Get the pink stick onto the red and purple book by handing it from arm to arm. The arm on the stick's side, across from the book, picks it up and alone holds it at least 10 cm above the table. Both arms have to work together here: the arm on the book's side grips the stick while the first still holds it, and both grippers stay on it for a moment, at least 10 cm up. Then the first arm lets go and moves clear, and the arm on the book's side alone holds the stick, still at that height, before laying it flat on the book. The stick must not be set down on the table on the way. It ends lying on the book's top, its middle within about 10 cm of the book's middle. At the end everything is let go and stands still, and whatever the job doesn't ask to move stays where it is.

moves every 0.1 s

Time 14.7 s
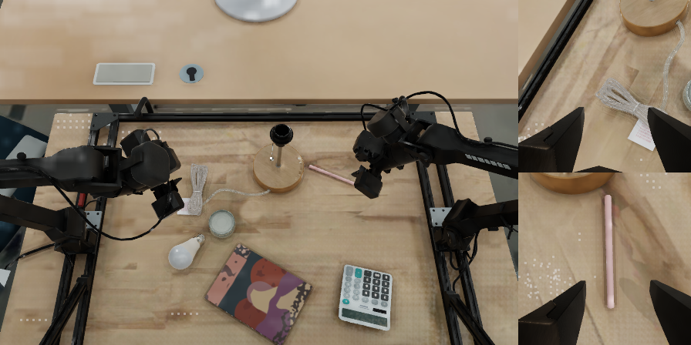C564 R560736368456588520542500591044 L451708354539577551548530418045

hold
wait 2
R496512502500500500496
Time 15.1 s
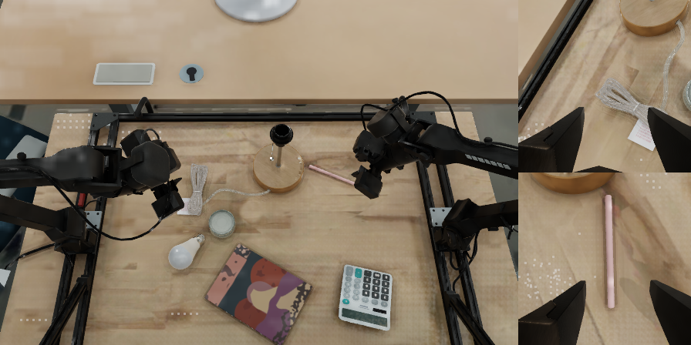C564 R560736368456588520541500591044 L451708354539577551548530418045

R492522503
R493532502500499499492
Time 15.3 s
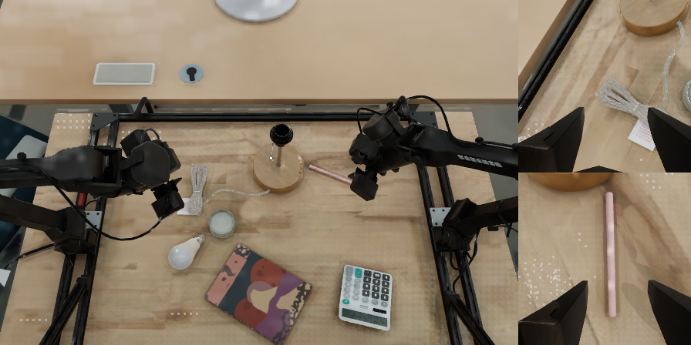C564 R559741369456588520541500591040 L451708354539577551548530418045

R495535502500500499494
R498533501500500500495
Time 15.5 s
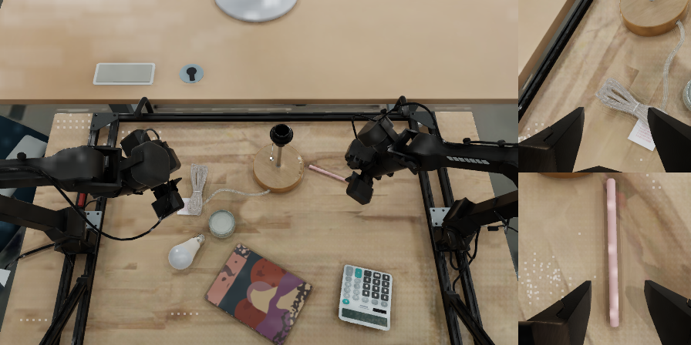C564 R558748369456588520541500591036 L451708354539577551548530418045

R499528501
R500520499
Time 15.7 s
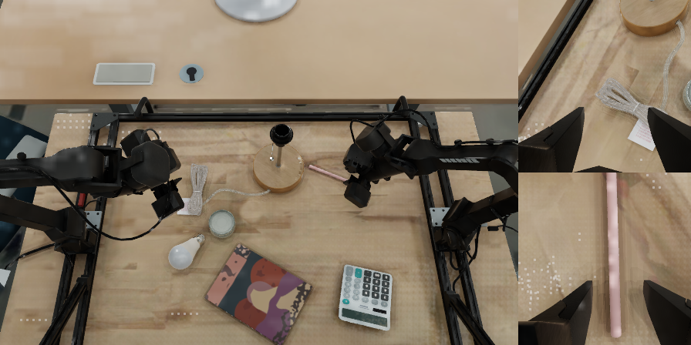C564 R558753369456588520541500591035 L451708354539577551548530418045

R501516499
R501508500
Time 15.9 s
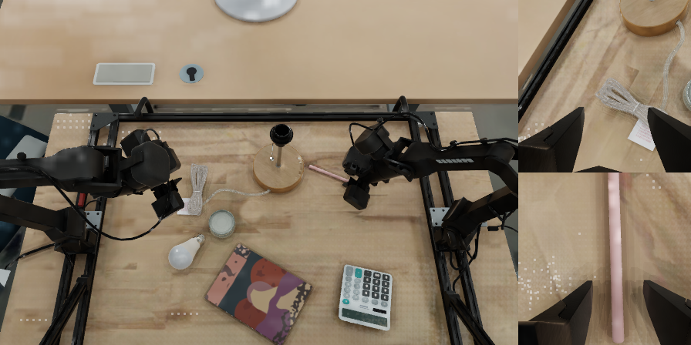C564 R558756369456588520541500591035 L451708354539577551548530418045

R500503500
hold
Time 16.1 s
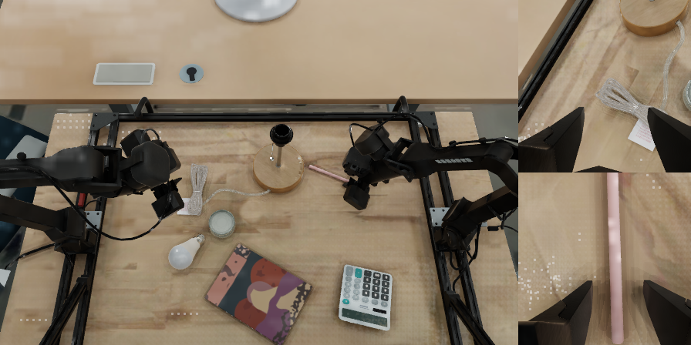C564 R558756369456588520542500591035 L451708354539577551548529418045

hold
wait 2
R500500500500500500465 L504498498500501500500
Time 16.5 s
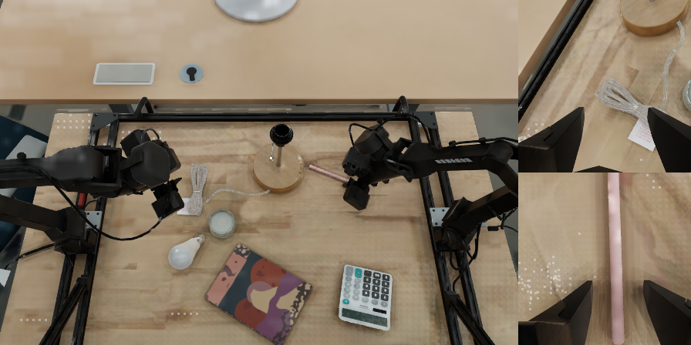C564 R558756369456588520541500591035 L451708354539577551548529418045

R500500501500500500465 L507498496499502500500
R501501500500500499479 L510498494498503500500
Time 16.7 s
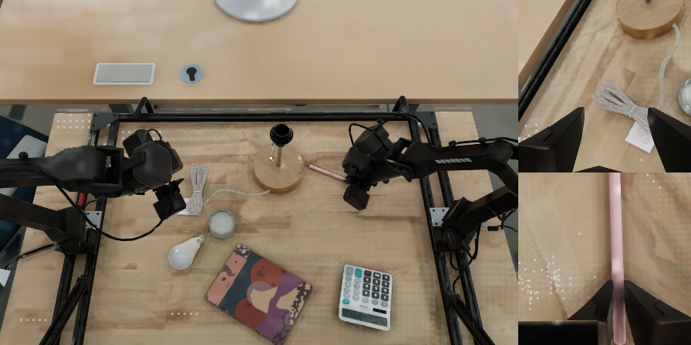C564 R558756369456588520541500591007 L452707353540577550548529417045

R500501500500500500494 L512498493498503501500
R500501500500500500494 L516496490497505501500
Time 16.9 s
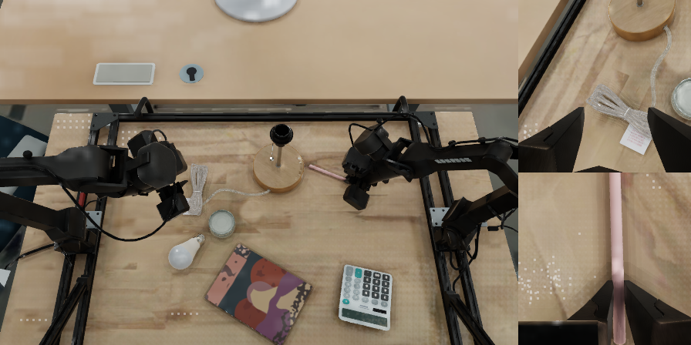C564 R558756369456588520541500591007 L455707351541578547545528415045

R501500500500500500494 L517495488496506501500
R499488499 L520494487495508501500
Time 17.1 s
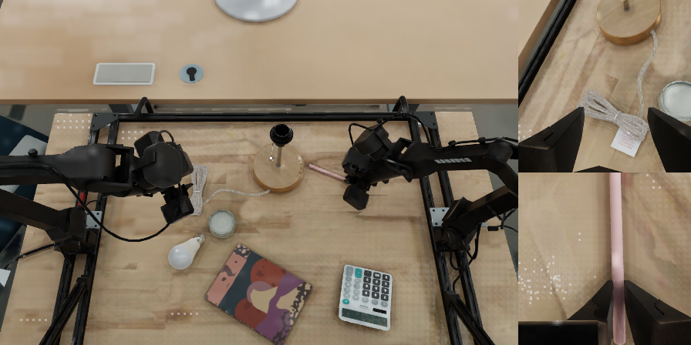C564 R558756369456588520541500591007 L459706349543580543541525412045

R499478499 L522494485494510501500
R494462497 L524493484493511501500
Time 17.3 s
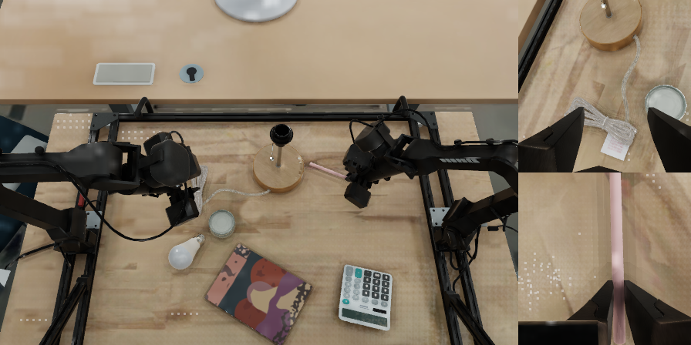C564 R557750368456588519541500591007 L464704346545582536535521409045

R491453494 L526492482493512501500
R483447485500496500494 L527492483492512502500
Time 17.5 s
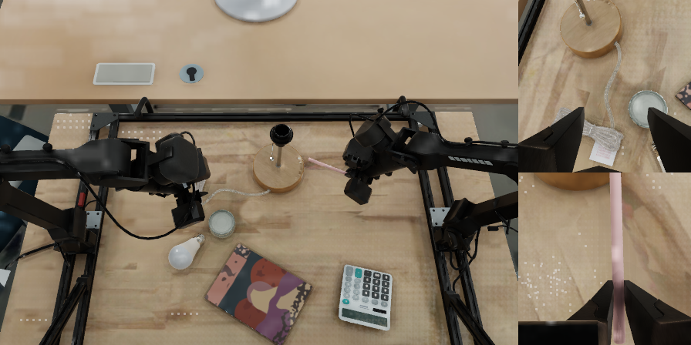C564 R555741367456588519540500592007 L469703343547584528527517405045

R477444480500493500494 L527492482492513502500
R468448473501490500494 L526494483493512501500
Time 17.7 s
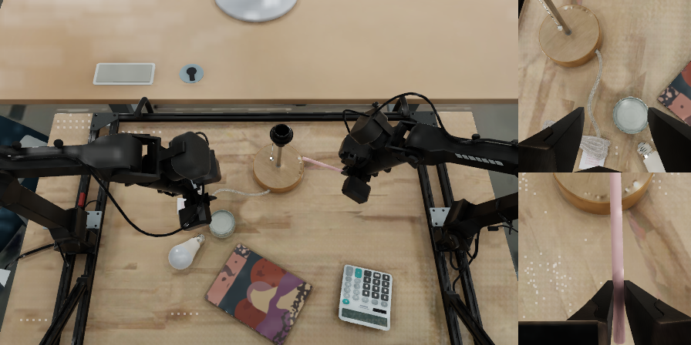C564 R550730362455588516534500594007 L475702339548586519519512402045

R463453470500489500494 L526495485494511501500
R457463465500487500494 L524496487495509501500
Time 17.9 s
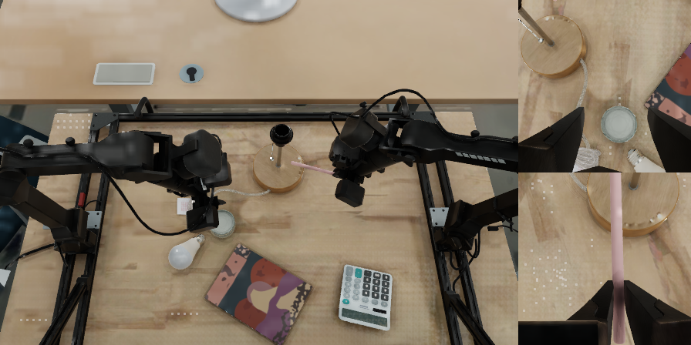C564 R544723357455588514529499596007 L479701337548586514513509401045

R455470462500486500494 L522497487495508501500
R452480459500486500494 L520498489496506501500
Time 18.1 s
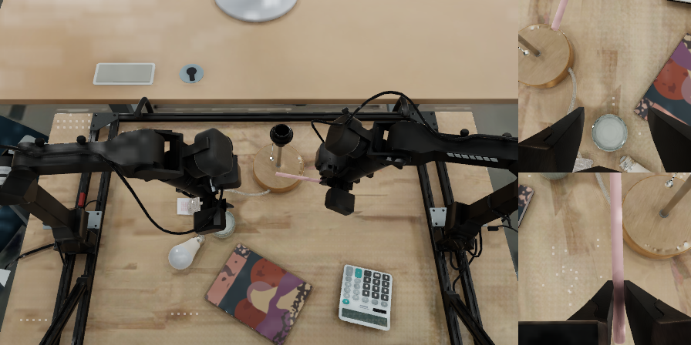C564 R532716347453588508516500599007 L484700334548587507507505400045

R451486458500487501494 L518498490496505501500
R456497463500489501494 L515499492497504501500
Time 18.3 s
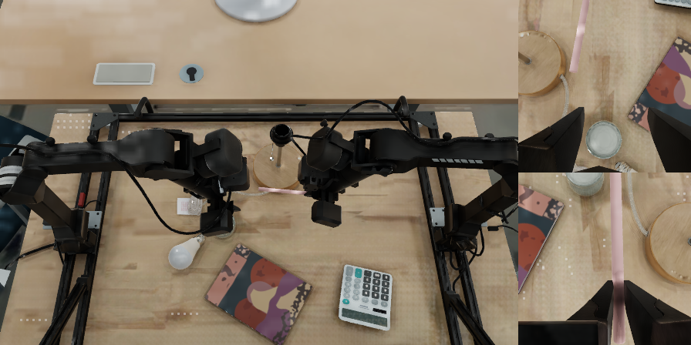C564 R525714341453588505510500600007 L487700333548588505504503400045

R462503467500491500494 L513499493498503500500
R472508477500494500494 L511500495
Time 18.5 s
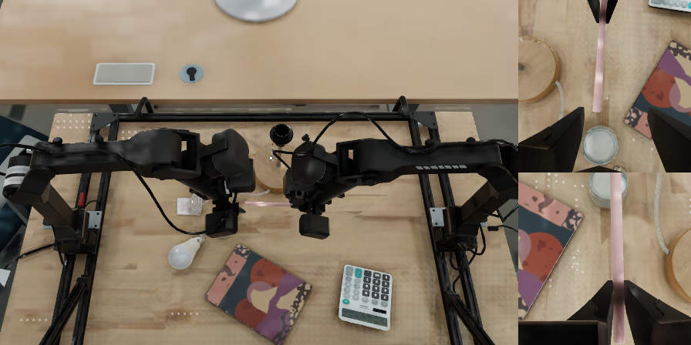C564 R518715334453588502503500600007 L490700332548588502502501400045

R480508483500496500494 L509499496499501500500
R489505492 L505500498
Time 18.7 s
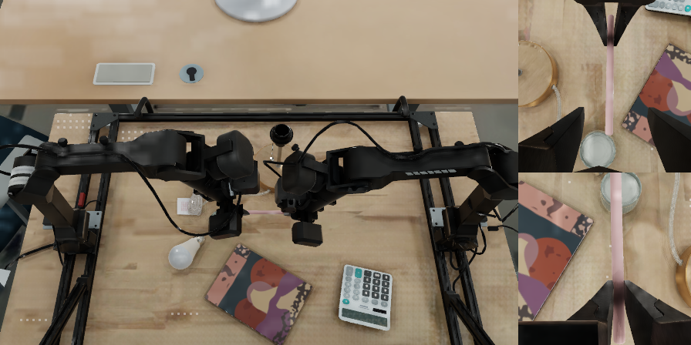C564 R514717331453588500500500600007 L492700331548588502501501400045

R496501498
hold
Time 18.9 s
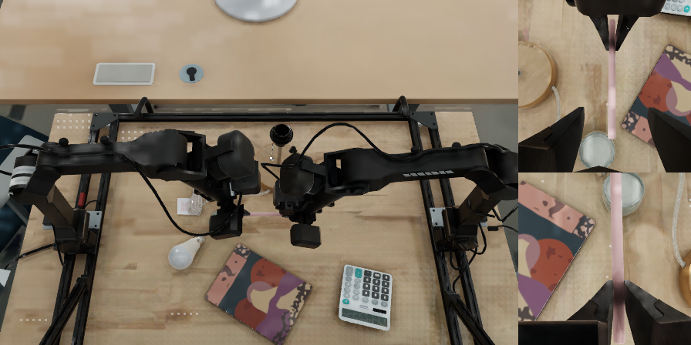C564 R513717330453588500499500600007 L492700330548588501501501400045

hold
hold
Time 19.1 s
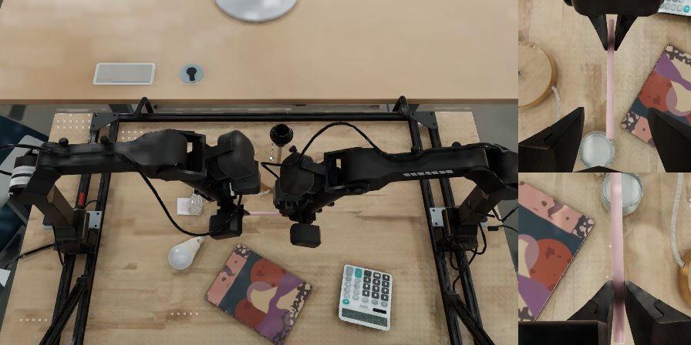C564 R513717330453588500500500600007 L492700330548588501501501400045

hold
L503509500
L506519501
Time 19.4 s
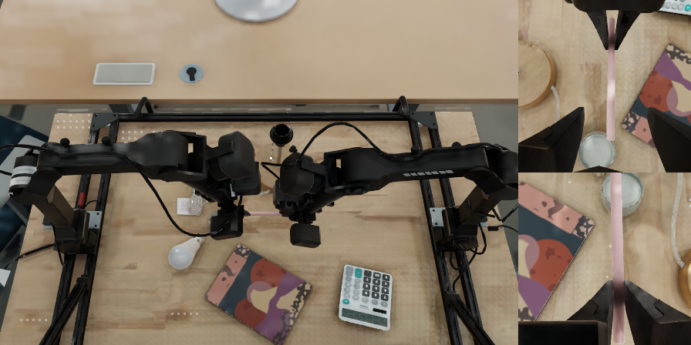C564 R513717330453588500500500600007 L493702330548588501501501400045

L507527501500501500492
L505530501500502500492
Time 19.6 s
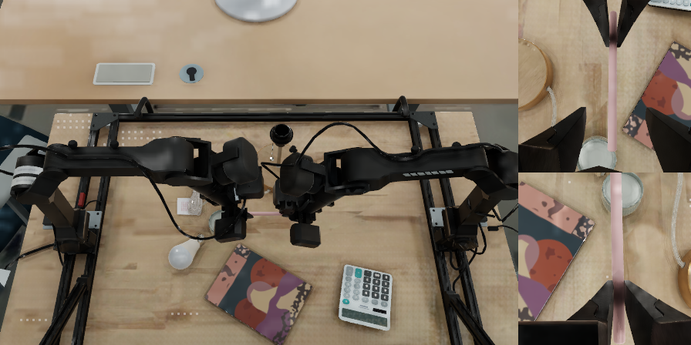C564 R513717330453588500500500600007 L494706331548588501501501400042

L503528500500501500494
L501525500
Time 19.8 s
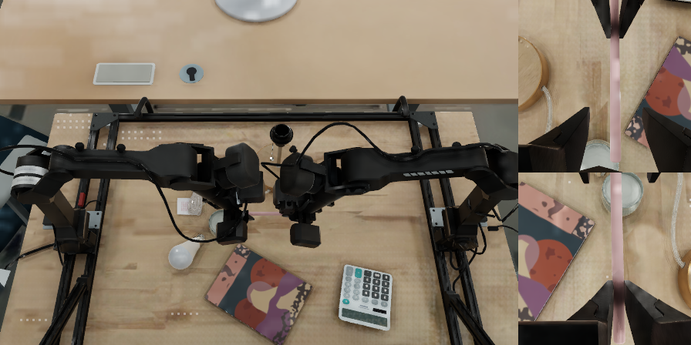C564 R513717330453588500500500600007 L494713331548588500500500400037

L501519500
L500516500
